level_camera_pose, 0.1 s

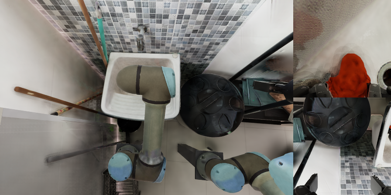R 412 500 162, 4 89 45, -100 1 8, 88. L 7 1176 338, -11 99 -10, -67 0 74, 54. Camera 909, -4 97 23, 100 4 0
R603625291504589545400501508088 L502794334489599490433500574054

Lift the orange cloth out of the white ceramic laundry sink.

L502794334489599490433500574014
